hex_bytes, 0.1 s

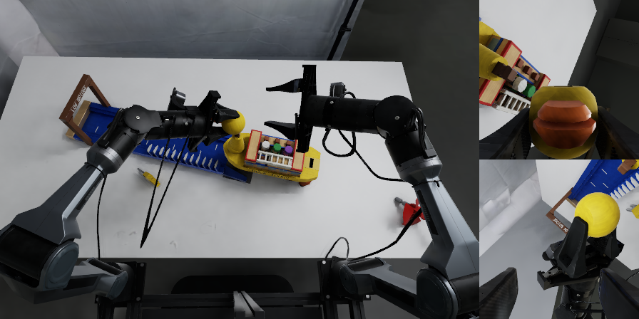R 79 499 323, -81 45 38, 0 65 -76, 61. L -13 594 340, 81 50 33, 37 -85 37, 46. Camera 851, 2 92 38, 100 -2 0

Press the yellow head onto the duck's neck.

86A81982C7DC81B80F64380581381D7E77D8784FFF
